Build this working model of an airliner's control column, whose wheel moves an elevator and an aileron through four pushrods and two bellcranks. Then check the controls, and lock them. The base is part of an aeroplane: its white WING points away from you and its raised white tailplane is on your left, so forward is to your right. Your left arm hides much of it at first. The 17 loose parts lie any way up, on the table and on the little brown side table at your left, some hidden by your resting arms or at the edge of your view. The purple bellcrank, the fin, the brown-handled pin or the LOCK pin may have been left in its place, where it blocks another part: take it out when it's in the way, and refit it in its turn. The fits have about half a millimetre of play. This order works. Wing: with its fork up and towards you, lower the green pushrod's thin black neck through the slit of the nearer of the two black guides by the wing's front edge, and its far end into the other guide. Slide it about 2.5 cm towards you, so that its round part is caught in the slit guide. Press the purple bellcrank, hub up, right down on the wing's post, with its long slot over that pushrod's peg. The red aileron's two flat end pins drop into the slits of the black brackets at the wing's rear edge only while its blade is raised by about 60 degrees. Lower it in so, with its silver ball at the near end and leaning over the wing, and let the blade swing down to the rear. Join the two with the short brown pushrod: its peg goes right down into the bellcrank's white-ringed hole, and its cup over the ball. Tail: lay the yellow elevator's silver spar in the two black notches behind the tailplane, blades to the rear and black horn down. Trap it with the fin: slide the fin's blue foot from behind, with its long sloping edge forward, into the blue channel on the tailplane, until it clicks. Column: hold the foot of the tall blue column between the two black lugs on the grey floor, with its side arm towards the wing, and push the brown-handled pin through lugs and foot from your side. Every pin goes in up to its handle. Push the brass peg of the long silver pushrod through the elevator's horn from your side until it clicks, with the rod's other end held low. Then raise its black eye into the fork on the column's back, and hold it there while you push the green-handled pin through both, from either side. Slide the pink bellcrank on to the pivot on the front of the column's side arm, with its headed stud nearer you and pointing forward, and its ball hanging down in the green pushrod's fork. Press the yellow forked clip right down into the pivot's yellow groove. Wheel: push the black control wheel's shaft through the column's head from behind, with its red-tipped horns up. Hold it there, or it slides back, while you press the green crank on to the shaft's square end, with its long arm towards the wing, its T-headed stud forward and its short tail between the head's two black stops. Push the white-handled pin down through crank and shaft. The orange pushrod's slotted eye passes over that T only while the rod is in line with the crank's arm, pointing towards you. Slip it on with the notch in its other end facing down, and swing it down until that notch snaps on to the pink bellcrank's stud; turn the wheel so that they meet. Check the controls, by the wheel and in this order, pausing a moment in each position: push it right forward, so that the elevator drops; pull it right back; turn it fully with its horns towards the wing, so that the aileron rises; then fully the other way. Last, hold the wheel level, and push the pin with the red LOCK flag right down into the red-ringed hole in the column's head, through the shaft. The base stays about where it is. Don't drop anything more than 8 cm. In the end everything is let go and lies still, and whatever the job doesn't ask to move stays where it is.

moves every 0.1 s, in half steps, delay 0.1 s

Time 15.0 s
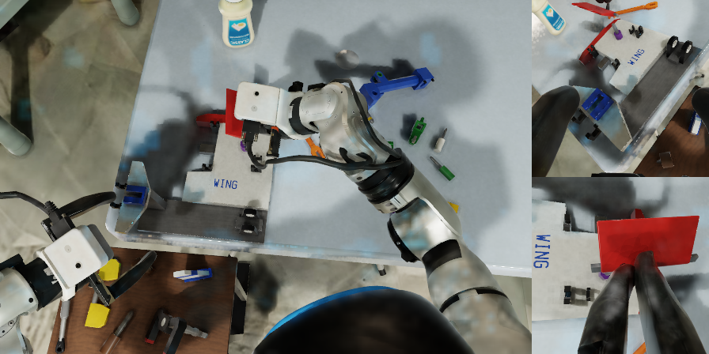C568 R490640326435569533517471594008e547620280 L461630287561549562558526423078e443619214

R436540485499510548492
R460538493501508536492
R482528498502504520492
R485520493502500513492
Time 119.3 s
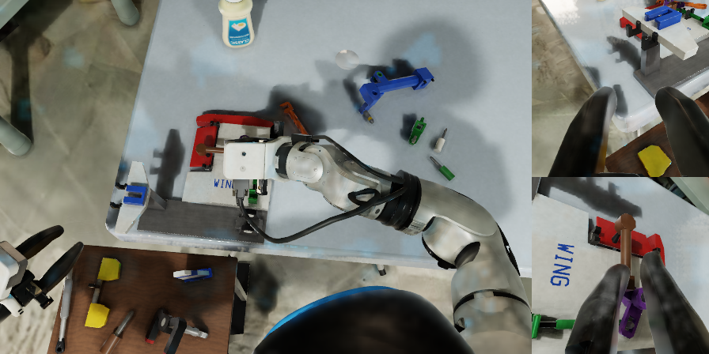C568 R486646317431558543506445583017e558619280 L434643286554533577582500443026e440614218

L470514469497486501500e503508478
L482510479497492501500e503504484
L494508487e501502490
L499508491
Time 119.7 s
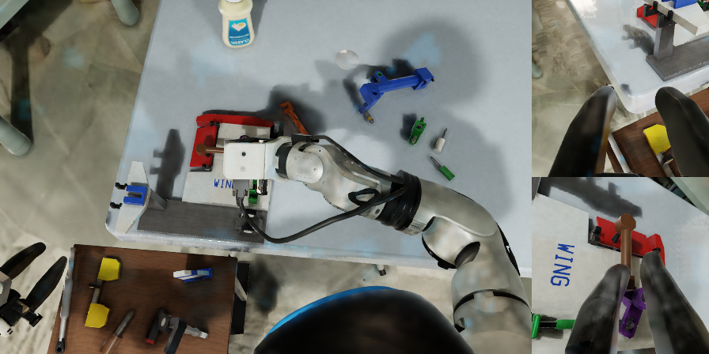C568 R486646317431558543506445583017e558619280 L429645282547533582587500451026e441616215

L503508492
L503508492
L504508493
L504508493
L503504497
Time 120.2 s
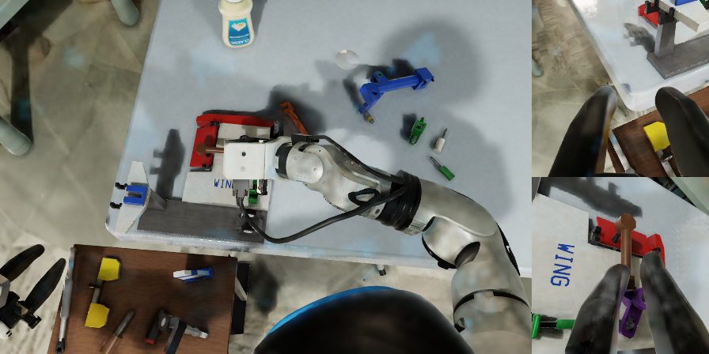C568 R486646317431558543506445583017e558619280 L428646281546533582587500451026e441616214

hold
L504514495501496498500e504506493
L510542484506486494500e516526478
L517570468513472487500e533548458
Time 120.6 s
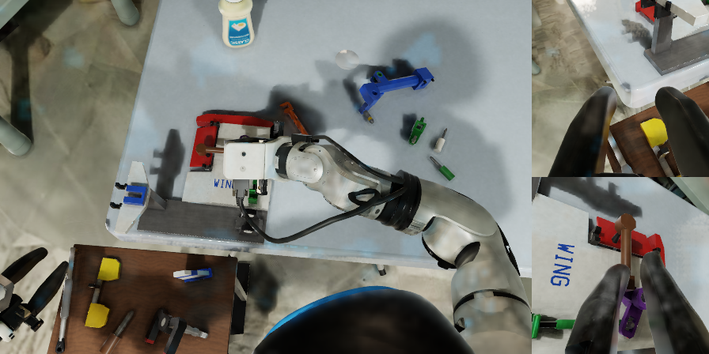C568 R486646317431558543506445583017e558619280 L429648280546534582587499452026e442617213

L517580449520458484500e549560443
L510570434523448487500e558554435
L500550430522448492500e558540439
L494526447515460499500e543522455
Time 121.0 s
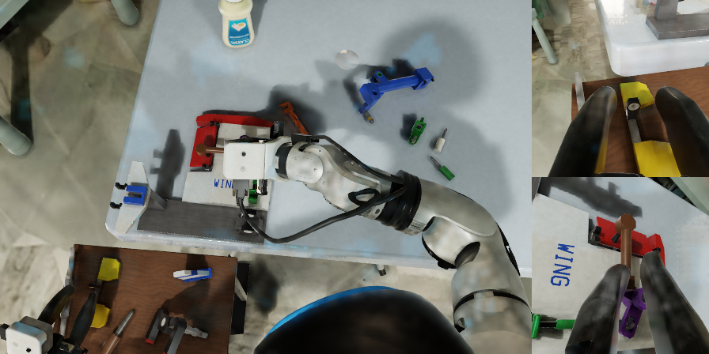C568 R486646317431558543506445583017e558619280 L432663270526523594596492475026e450626203

L494506475508478501500e520508477
L496498492504492501500
hold
hold
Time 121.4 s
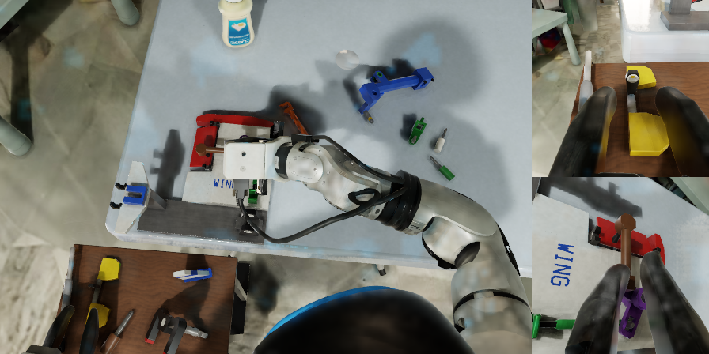C568 R486646317431558543506445583017e558619280 L431665265514519597599494487026e455628199

hold
hold
hold
hold
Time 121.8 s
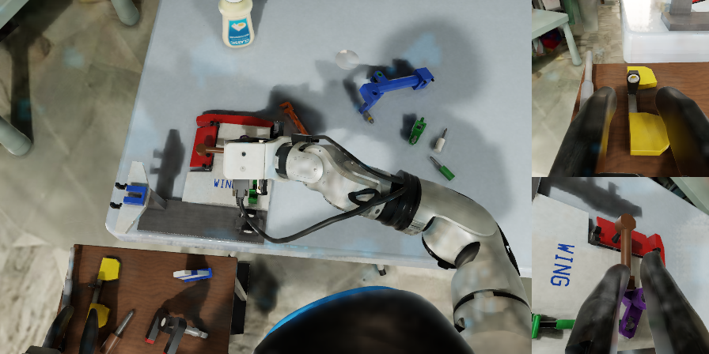C568 R486646317431558543506445583017e558619280 L431665265514518597599494487026e455628199

hold
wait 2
L502502507
L502502513
L502504518
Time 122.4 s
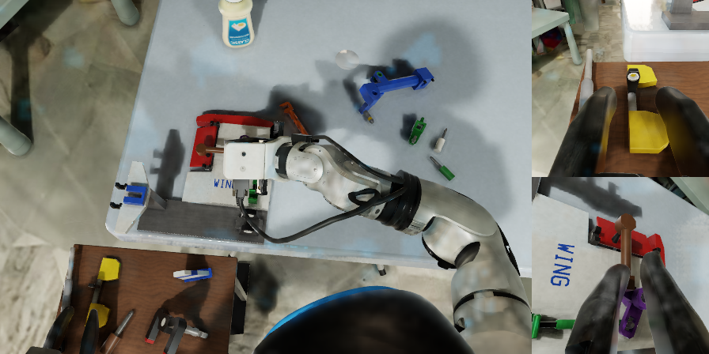C568 R486646317431558543506445583017e558619280 L431665265513518597599494488026e455628199

L503504516
L504506514
L504506514
L504506518
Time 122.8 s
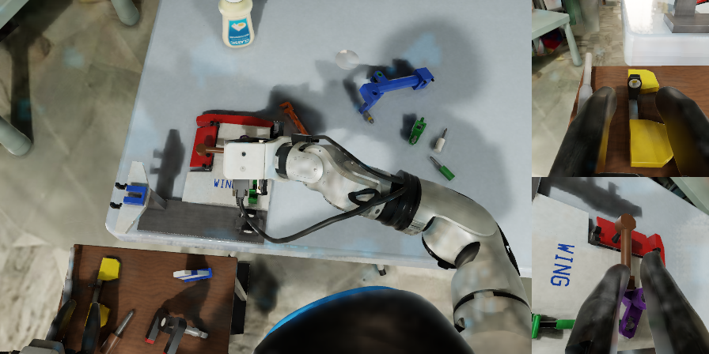C568 R486646317431558543506445583017e558619280 L431665268513518598599493488026e455629200

L503506516
L503506516
L503506516
L504506518
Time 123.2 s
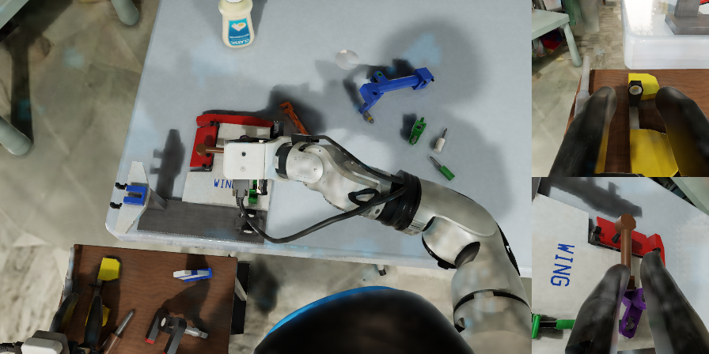C568 R486646317431558543506445583017e558619280 L432666270513518598599493488026e454630202

L503506516
L503506516
L503506516
L504504512
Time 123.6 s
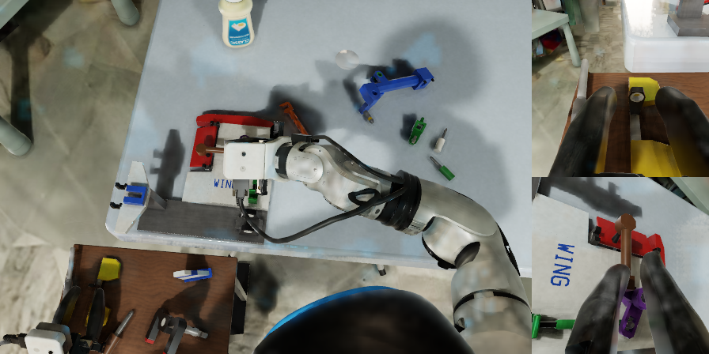C568 R486646317431558543506445583017e558619280 L432667273513518598599493488026e454630204

L503504509
L503504509
L503502509
L503502505
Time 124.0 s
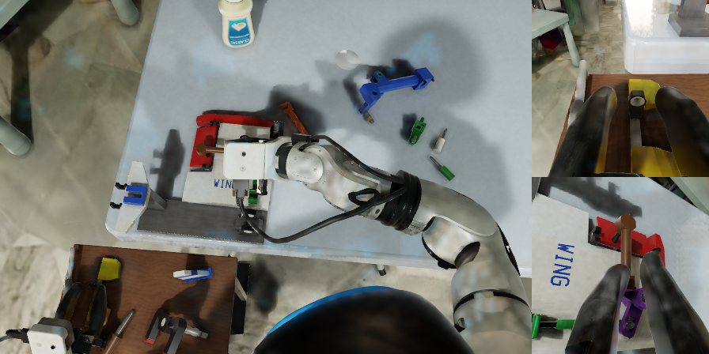C568 R486646317431558543506445583017e558619280 L432667274513518597599493488026e454631205

L503500505
L503500505
L503500505
L503500505
L501500503
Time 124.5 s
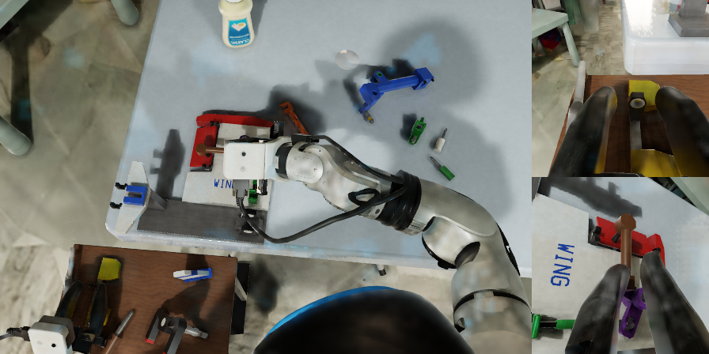C568 R486646317431558543506445583017e558619280 L432667275513518597599493488026e454631205

hold
L500500500500500500473
L500500500500498500473
L500500500500498500487
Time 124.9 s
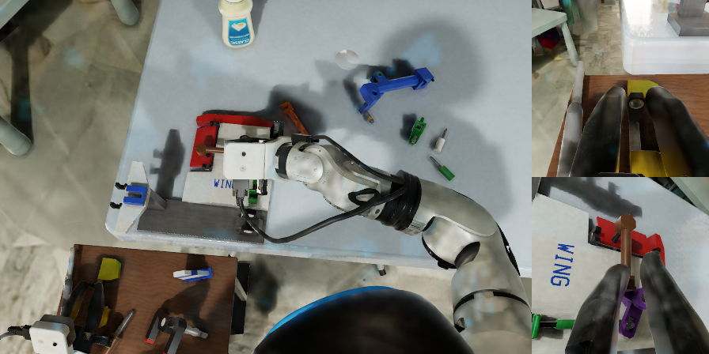C568 R486646317431558543506445583017e558619280 L432667275513519597599493488013e454631205

L500500500500500500488
L501500498500500500488
L499488497
L500476500
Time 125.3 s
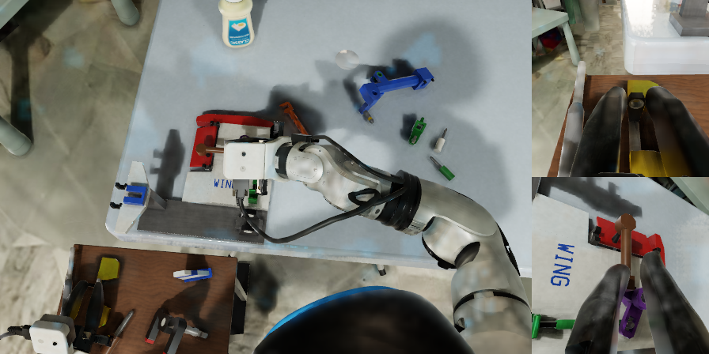C568 R486646317431558543506445583017e558619280 L432667275513519597599493488012e454630204

L499466502
L499460504
L497470503
L494482504
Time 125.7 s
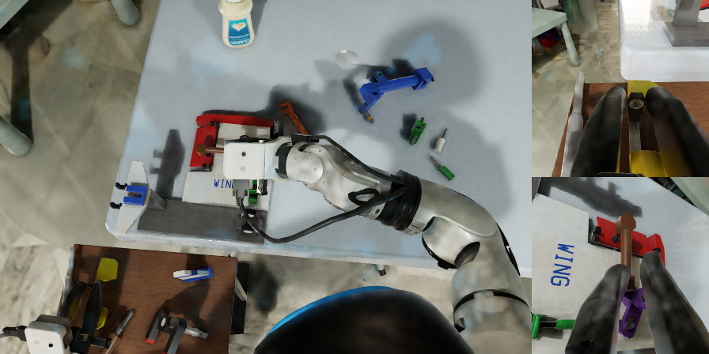C568 R486646317431558543506445583017e558619280 L433663274514520597599493487012e453628200

L492490504
L491492501
L491492501
L493492502
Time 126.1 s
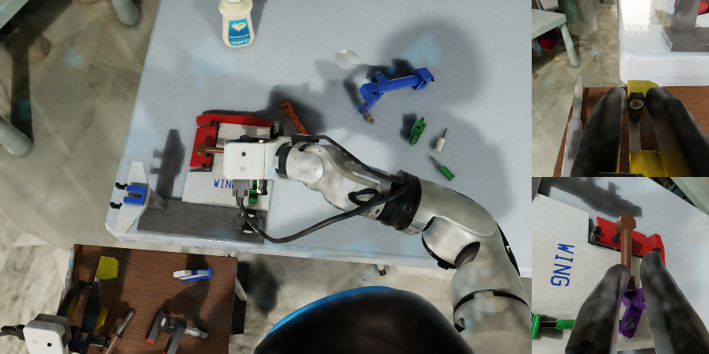C568 R486646317431558543506445583017e558619280 L433662275514519597599493487012e453627200

L496494501
L497496501
hold
hold
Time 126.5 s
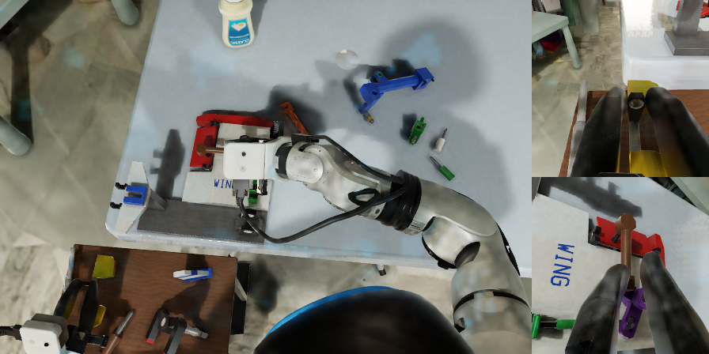C568 R486646317431558543506445583017e558619280 L432661275513518597599493488012e453627200

hold
L497500503e499500504
L488496511502496494490e497502508
L475490523502488488490e497504514
L465484535504482482490e496506520
L461478546506478477490e495506526
L459474554506476468490e495508532
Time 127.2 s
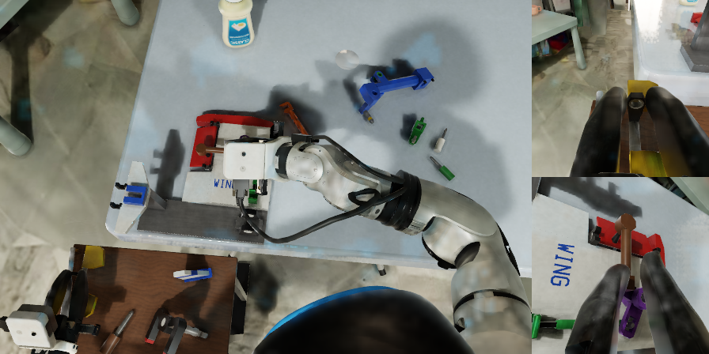C568 R486646317431558543506445583017e558619280 L427659279507516598599487495012e452627203

L460472556506474462490e495508534
L464468562506476458490e495506539
L472464564507480454490e494504542
L485460564506486451490e494502544
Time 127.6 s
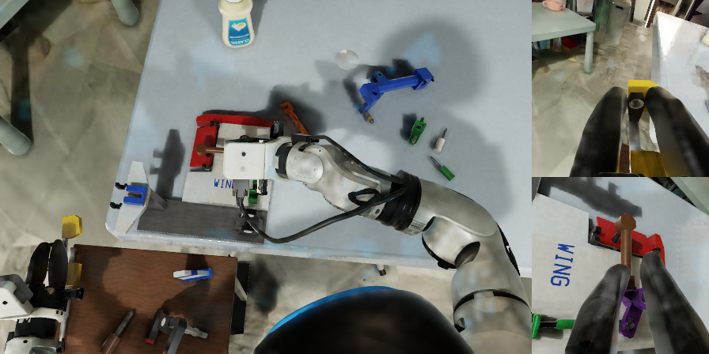C568 R486646317431558543506445583017e558619280 L419653290494512599594466510012e451628209

L498458563506492451490e495500545
L511456563506500451490e495498545
L522452560505506453490e495496545
L532452555504510457490e496494543
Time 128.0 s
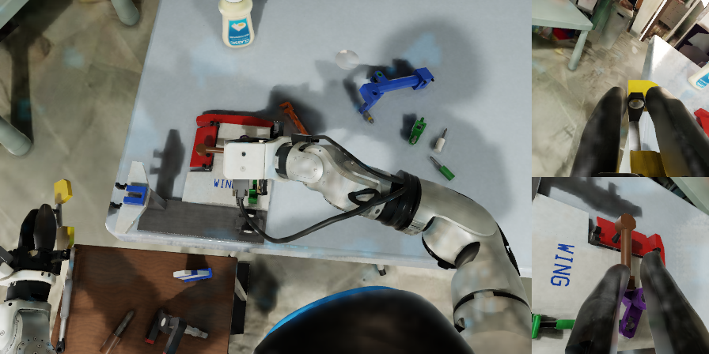C568 R486646317431558543506445583017e558619280 L418645301492511599579441513012e449628217

L538454549504514463490e498494537
L543450542505516468490e499494535
L541456535505516474490e499494529
L538464525504514480490e501496523
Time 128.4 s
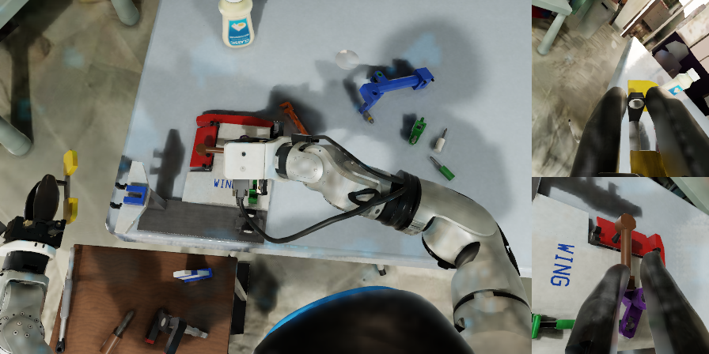C568 R486646317431558543506445583017e558619280 L424638309500510599565425508012e449627223

L527472520504510489490e501496517
L517480512504506495490e501498511
L511484510504504499490
L509486510504504499490
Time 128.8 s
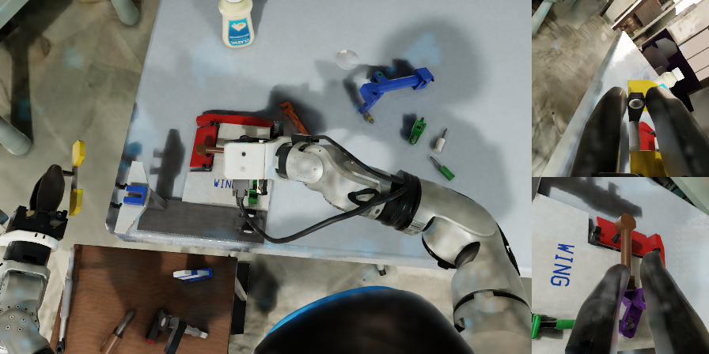C568 R486646317431558543506445583017e558619280 L427635311505510599560420505012e449626225

L509488510
L510488508
L508488507
L508490507
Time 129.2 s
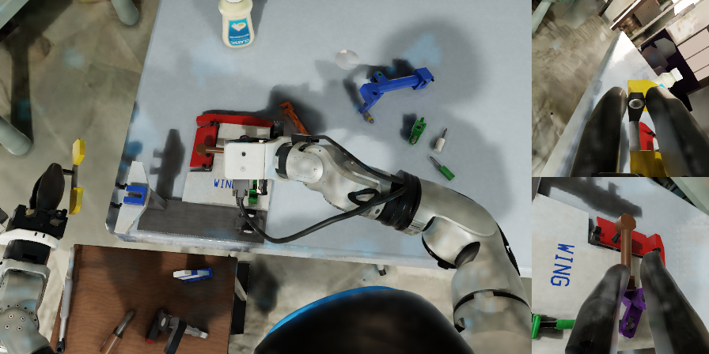C568 R486646317431558543506445583017e558619280 L428635311505509599560420504012e449626225

L507494504
L506498502
hold
hold
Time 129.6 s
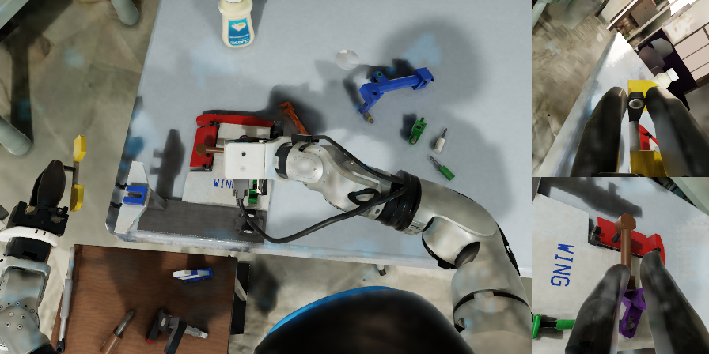C568 R486646317431558543506445583017e558619280 L428633312506508599560420503012e449626225

L498504499499500496490e502502501
L499512497494498481490e503502505
L500520494490498461490e506506508
L510522491488500443490e509508511
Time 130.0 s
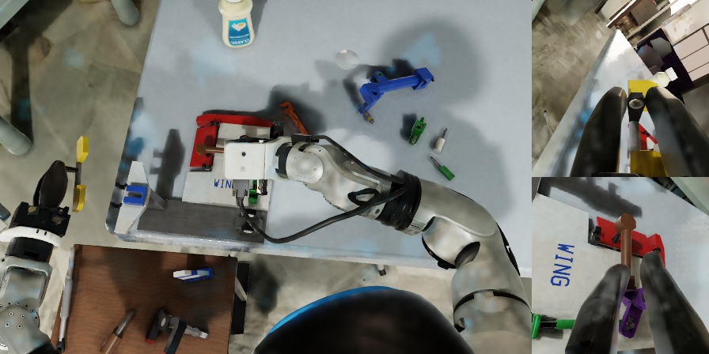C568 R486646317431558543506445583017e558619280 L429635311507510599555416504012e449627226

L525520487489506431490e512508515
L541512484493516428490e514508515
L553498482498522432490e513508517
L558488479501526441490e512506515
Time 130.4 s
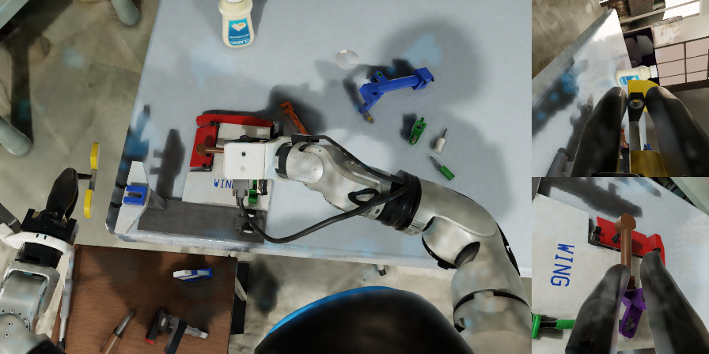C568 R486646317431558543506445583017e558619280 L435638310516511598518402508012e451628229

L553482480505524453490e511506510
L537482485508518471490e506504506
L519488494505510485490e503502503
L507496498502504494490
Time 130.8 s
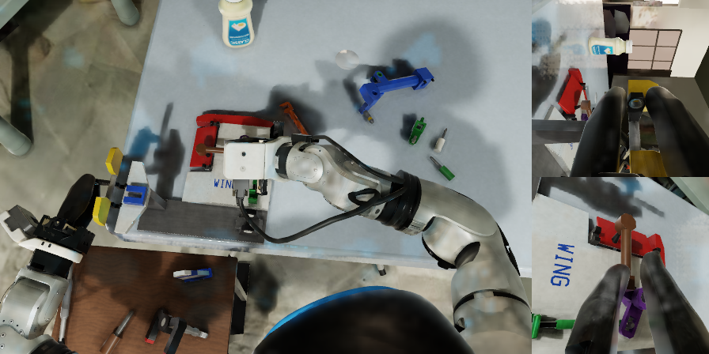C568 R486646317431558543506445583017e558619280 L443635307529503596494400505012e453629230

L504498499
hold
hold
hold
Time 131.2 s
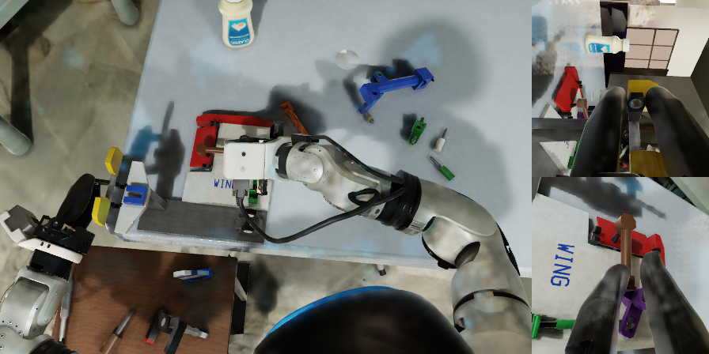C568 R486646317431558543506445583017e558619280 L443634306530502596492400504012e453629231

hold
hold
hold
hold
